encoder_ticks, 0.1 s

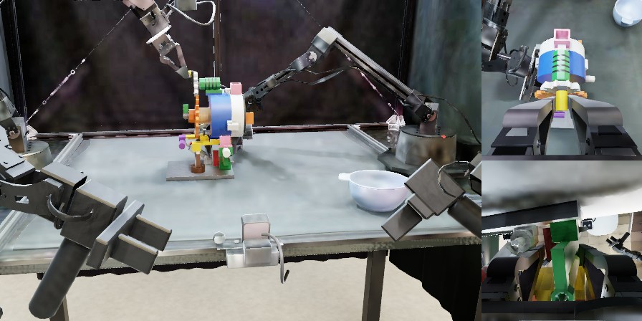R joints -31 56 -22 -113 -98 59, 71 23 48, -95 18 -25, -22 -97 13, 41. L joints 13 -19 24 -9 51 15, 63 103 238, 1 -58 -81, -100 -2 0, 10. Camera -1022 106 369, 95 -11 -30, -12 -99 0
1696,2680,1801,764,931,2724,41,2197,1827,2325,1944,2624,2220,10

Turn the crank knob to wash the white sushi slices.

1684,2663,1844,794,950,2635,49,2197,1827,2325,1944,2624,2220,0
